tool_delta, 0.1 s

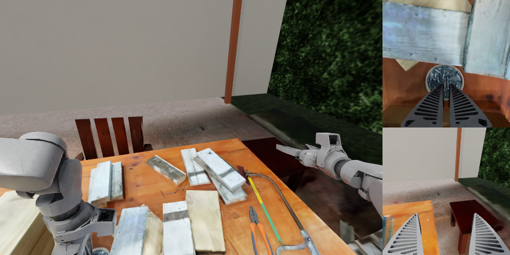R 457 399 588, 0 32 95, 100 0 0, 119. L -308 557 221, -10 99 -3, 25 0 -97, 13. Base. Camera 589, 0 45 89, 100 1 0

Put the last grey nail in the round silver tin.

R500500500500500500499 L499502497499500500501
